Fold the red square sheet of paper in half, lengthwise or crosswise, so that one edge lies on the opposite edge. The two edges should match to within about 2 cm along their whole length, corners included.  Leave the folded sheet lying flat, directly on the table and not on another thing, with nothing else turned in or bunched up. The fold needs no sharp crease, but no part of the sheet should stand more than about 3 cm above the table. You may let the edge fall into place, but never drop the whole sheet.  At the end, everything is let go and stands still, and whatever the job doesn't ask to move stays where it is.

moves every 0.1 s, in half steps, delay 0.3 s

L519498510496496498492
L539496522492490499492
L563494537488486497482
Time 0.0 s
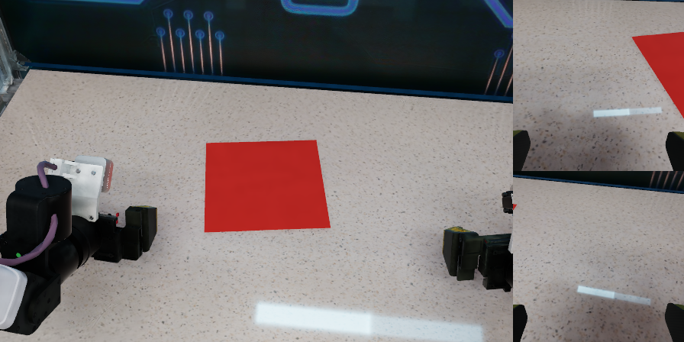C547 R582654371494542591600497508093 L455660385522546586597493479093

L570490548487478495486
L558496546485474496493
L551506542483470496485
L545512539482470498485
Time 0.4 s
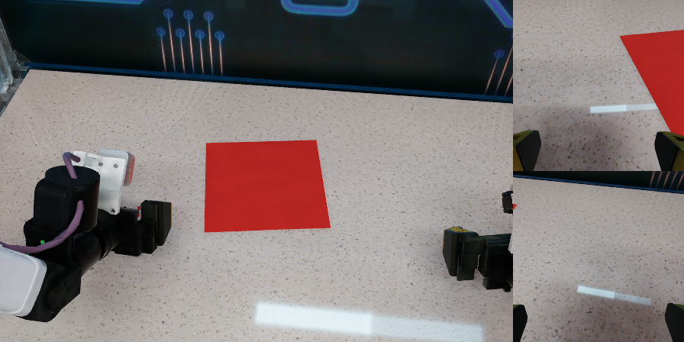C547 R582654371494542591600497508093 L463659387523549584597492479076

L542514535484470500493
L529512525488476499500
L518512520490478501488
L514510516490480501488
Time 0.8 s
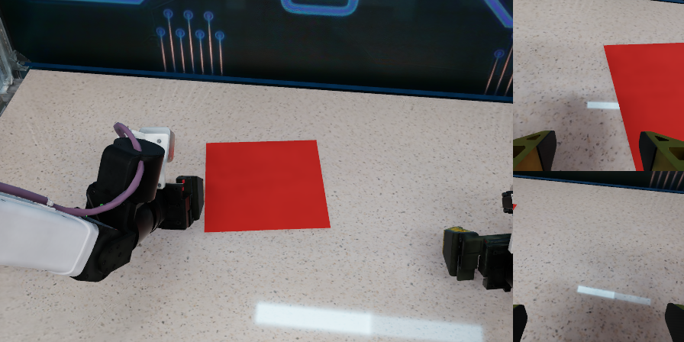C547 R582654371494542591600497508093 L475659394517554582599488488058

L518506518492482501494
L518504516494486501500
L514504513494486501500
L511504511496488502500
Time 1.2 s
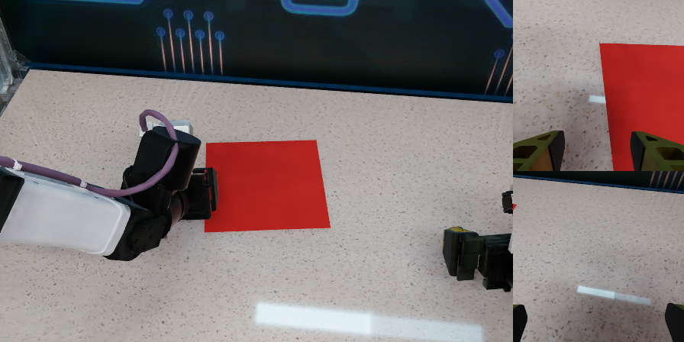C547 R582654371494542591600497508093 L479661397511558580599488495046

L511504511496488502500
L514502513496490502500
L514502513498490502500
L507500509498492502500
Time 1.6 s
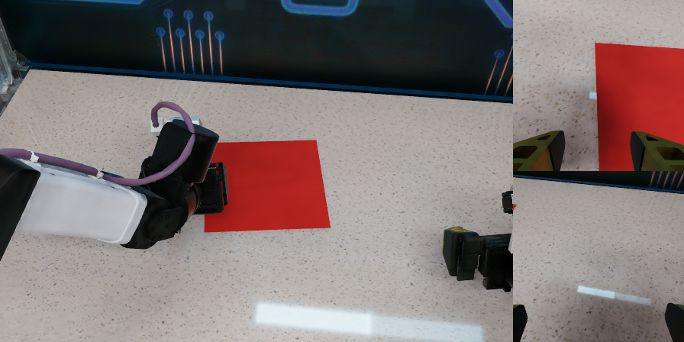C547 R582654371494542591600497508093 L482661399508561579599487500046

L503500506500492502500
L500500504500494504500
L501498506500494504500
L501498506500494504500
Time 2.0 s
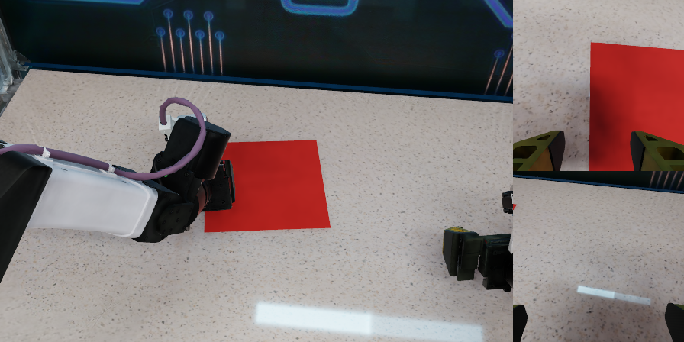C547 R582654371494542591600497508093 L484662400507562578599486502046

L503498506
L503498506
L503498506
L503496506
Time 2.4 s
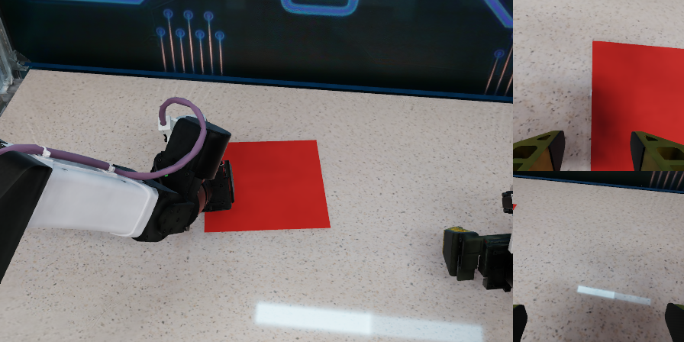C547 R582654371494542591600497508093 L484662400506563578599487503046

L503496506
L503496508
L503496508
L503496508
L503496506
L503496506
L503512528500496502500
L504528548496496502500
L503546562494496501495
L502554566494498501495
L496548553494498501492
L499538540498500498492
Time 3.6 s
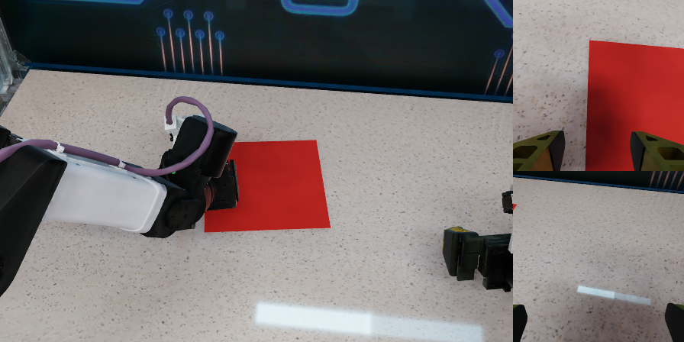C547 R582654371494542591600497508093 L486665403505564577599487503045

L503522526502502498492
L507512521504502498492
L504508518504502500492
L502508516502502500492
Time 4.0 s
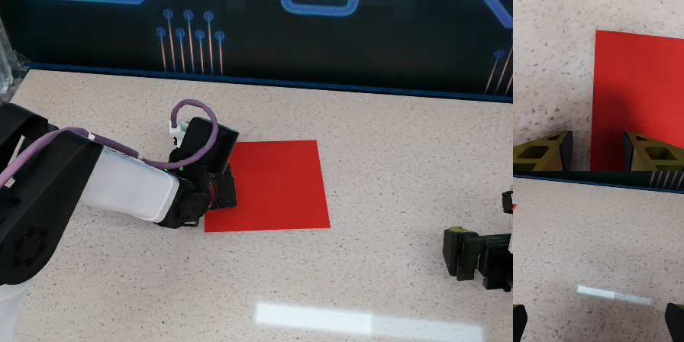C547 R582654371494542591600497508093 L485674409504567574599488506034

L502508514500500500492
L499508512500500500492
L499508512500500500492
L499508510500500500492
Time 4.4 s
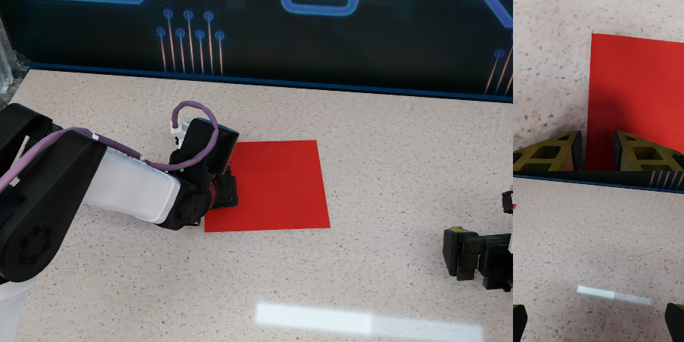C547 R582654371494542591600497508093 L485675410505566575599487505022

L499508510500500500494
L499508510500500500495
L501472510500500500495
L503434508500500500495
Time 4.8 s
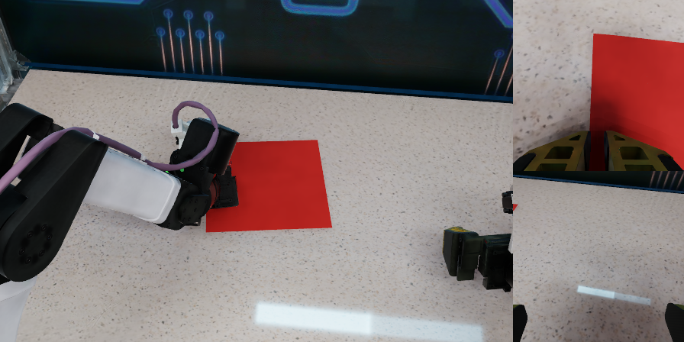C547 R582654371494542591600497508093 L485675410505566575599487505012

L511390505500500502495
L518348502502500500506
L530314497
L521352493
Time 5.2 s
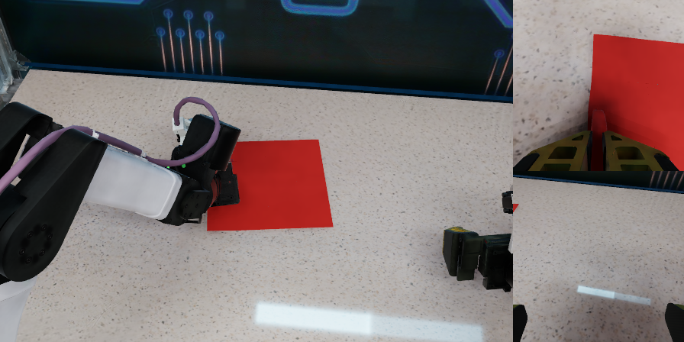C547 R582654371494542591600497508093 L486674411504567574599488505008

L526368479
L525382473495498505500
L530364478495496507500
L528350495500494504500
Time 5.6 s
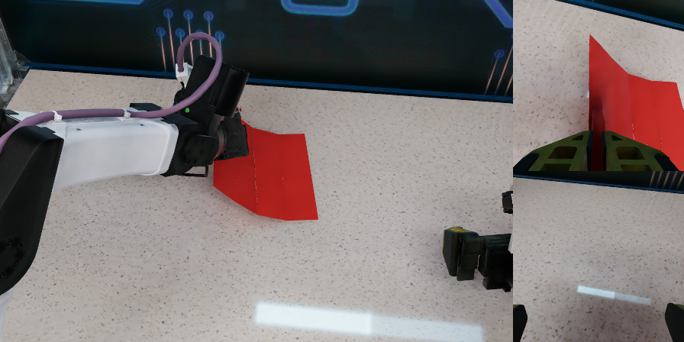C547 R582654371494542591600497508093 L490651414507564576599485504009

L517366504498494504500
L498432498493492509500
L489500491487492514500
L482544484484494516500
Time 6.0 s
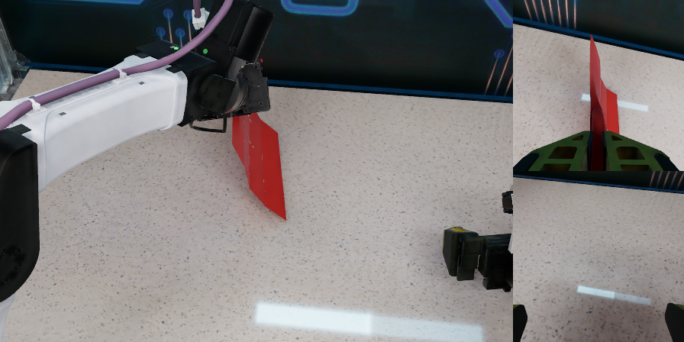C547 R582654371494542591600497508093 L498628415510563577599483501009

L486542486487494514500
L491522491493494509500
L491514493497494506500
L493512493497494506500
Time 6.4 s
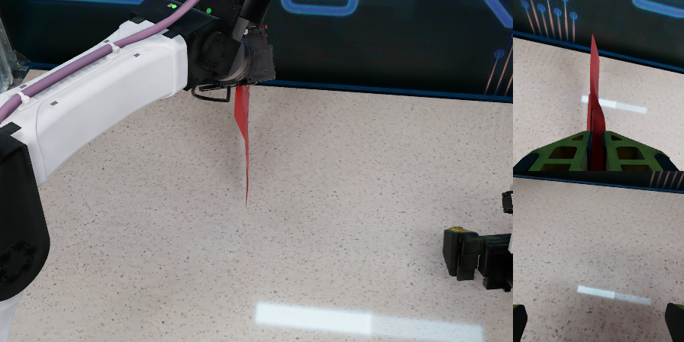C547 R582654371494542591600497508093 L498621415508564576599485503009

L493512495497494506500
L493512495497494506500
L493510495498496504500
L496508496498496504500
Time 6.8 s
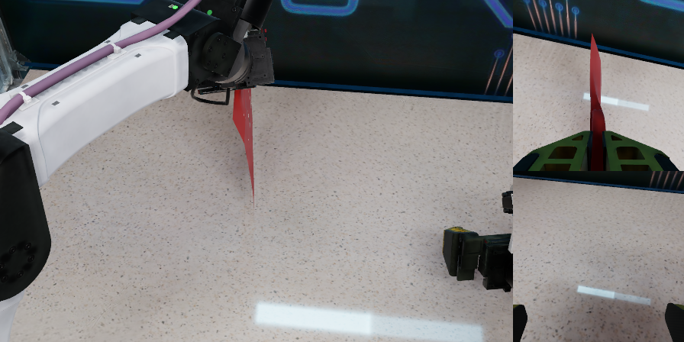C547 R582654371494542591600497508093 L498622415507565575599485503009

L496508496498496504500
L496508496498496504500
L496508496498496504500
L496508496498494504500
L496508496498496504500
L498508496
L500506498
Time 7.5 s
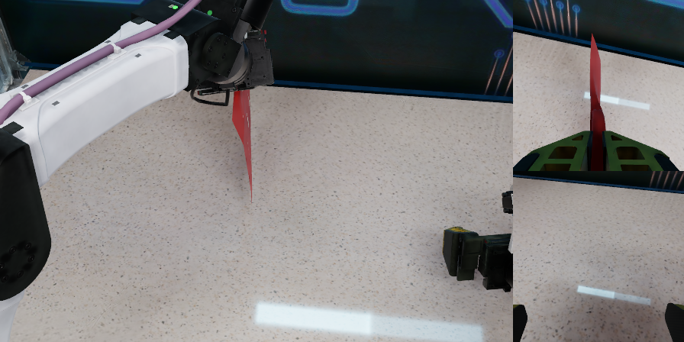C547 R582654371494542591600497508093 L498623414507566575599486503009

L500506498
L500506498
L500506498
L500506498
L500506498
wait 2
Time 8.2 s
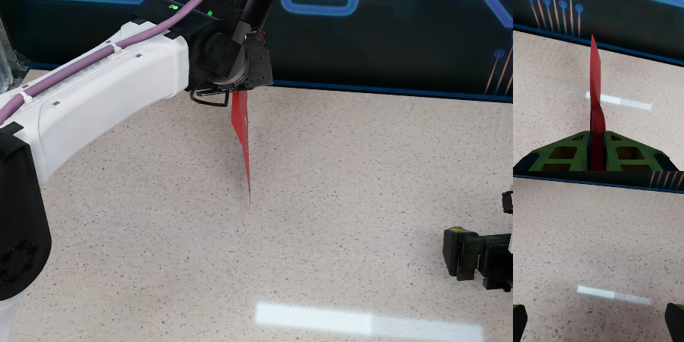C547 R582654371494542591600497508093 L497623414506566575599487504009

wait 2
L520514496
L539528493
L560544495
L571550502
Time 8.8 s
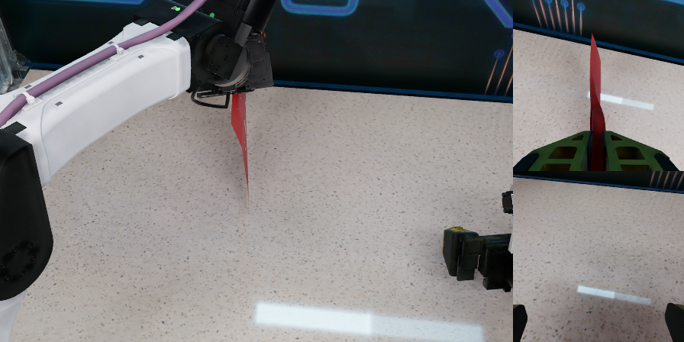C547 R582654371494542591600497508093 L497624414504566575599488505009

L572542510506498497500
L569530518509496493500
L569522520513494490500
L569520522513494490500
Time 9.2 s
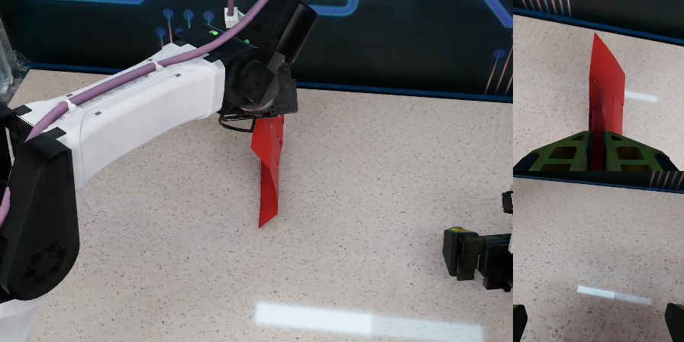C547 R582654371494542591600497508093 L506634411503570572600492504009

L557532522511496491500
L546546519511496491500
L528538517509496491500
L506548515509496493500
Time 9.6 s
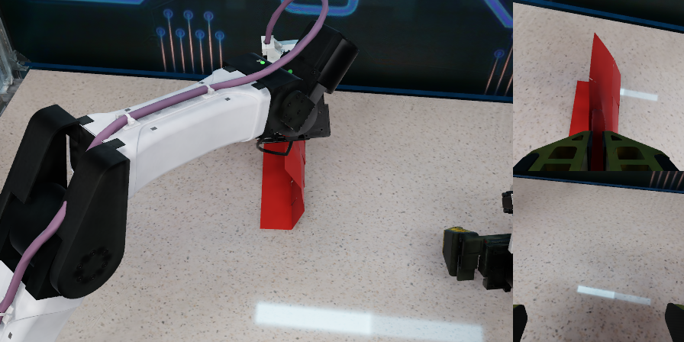C547 R582654371494542591600497508093 L515643412502569572600492504009

L487562512507498495500
L481558510507498495500
L469548514509498493500
L466534520511500489500
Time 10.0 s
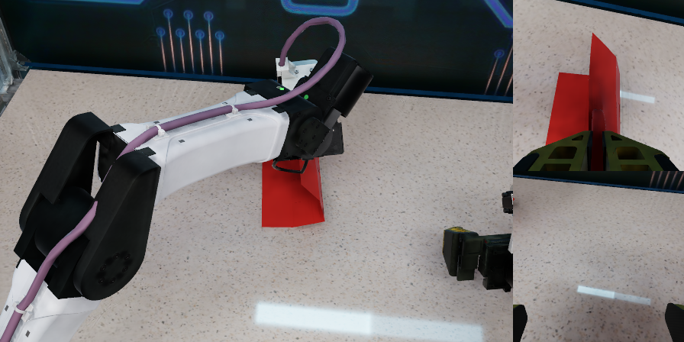C547 R582654371494542591600497508093 L520653412503568573599491505009

L464520522511500489500
L465508526513500488500
L475500529514502486500
L487494524513504486500
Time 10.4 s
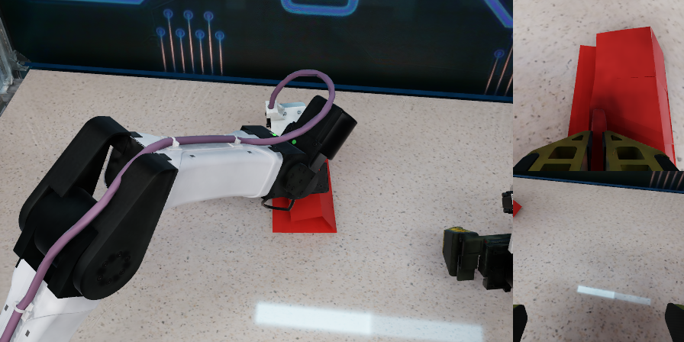C547 R582654371494542591600497508093 L515669409500570571600494506009

L492488521511506489500
L492484519509506491514
L492484515505504493512
L491482511501504494529
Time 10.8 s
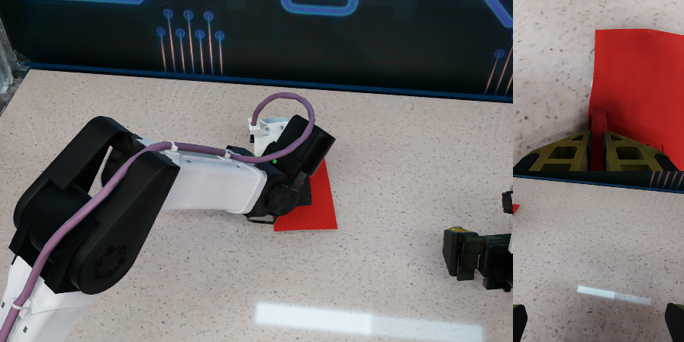C547 R582654371494542591600497508093 L511675410500568573599492507009

L489480509500504496521
L487438506500504496533
L484396500500504498523
L458362485500504498533
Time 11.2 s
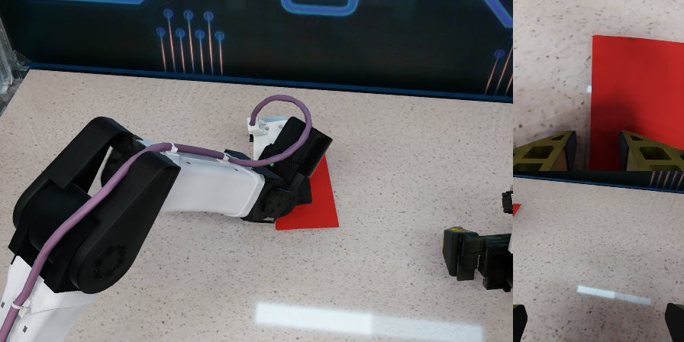C547 R582654371494542591600497508093 L511674411502566575599489506036

L441330477503504494523
L450354484505504491518
L441392477504504496508
L438440467
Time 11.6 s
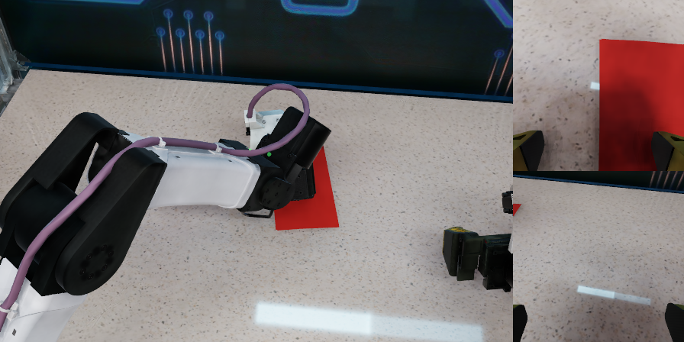C547 R582654371494542591600497508093 L509671410501568573599492506074

L430464456492506503500
L439454465496506500500
L451438476502506496500
L459438479505506493500
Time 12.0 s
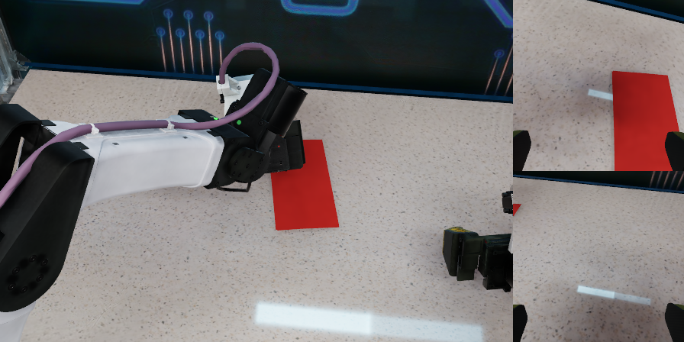C547 R582654371494542591600497508093 L501652406502566575599489507092

L463448480504506496500
L468456484502506496500
L473458489502506496500
L473462489502506496500
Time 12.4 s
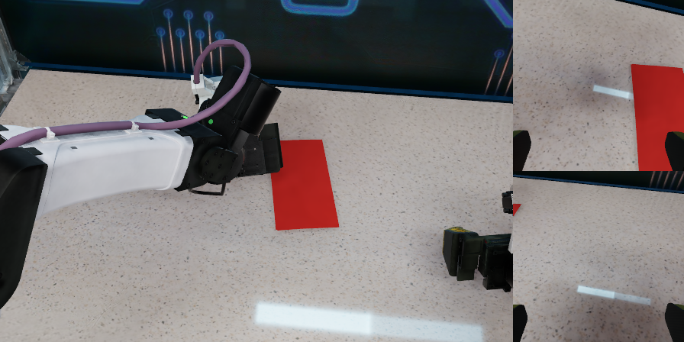C547 R582654371494542591600497508093 L494649402501567574599490507092

L474462487504506496500
L474462487504506496500
L477460489504504496500
L481460492503504494500
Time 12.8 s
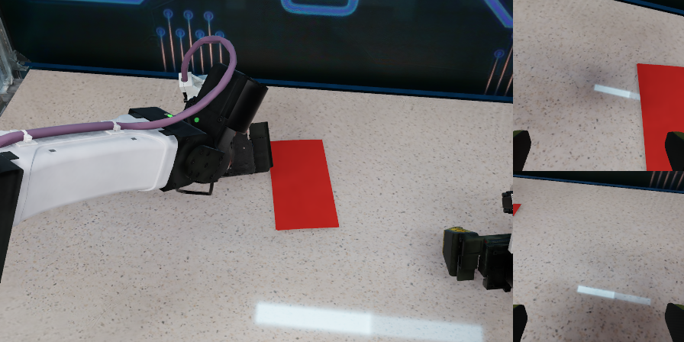C547 R582654371494542591600497508093 L490647400501567574599490507092

L483464494503504494500
L487468493504506496500
L489470495502506496500
L490470497504506496500
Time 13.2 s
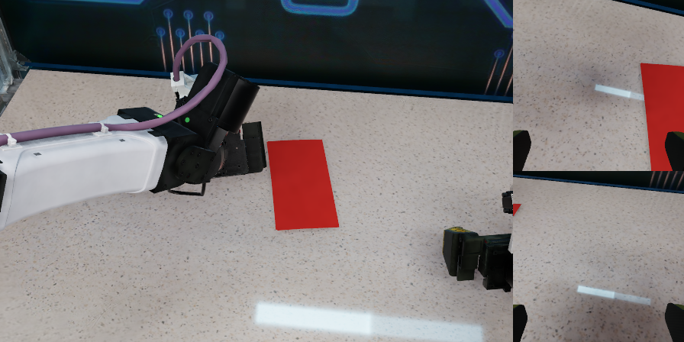C547 R582654371494542591600497508093 L488645398501567574599490507092

L490468497504504496500
L490468497504504496500
L490468497504504496500
L490468497504504496500
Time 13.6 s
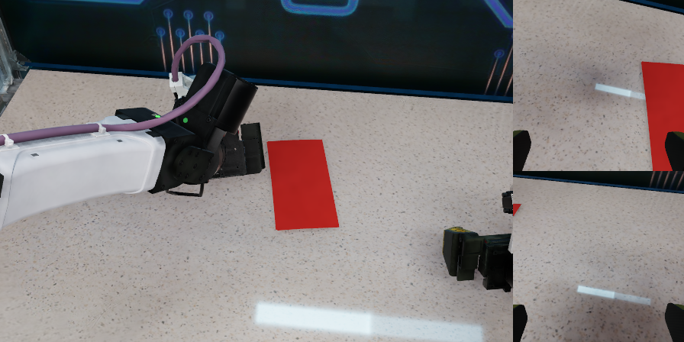C547 R582654371494542591600497508093 L488645398501567574599490507092

L490466499503504494500
L490466499503504494500
L492470499504504496500
L496478498504504496500
L496482498
L496482496
L496480498
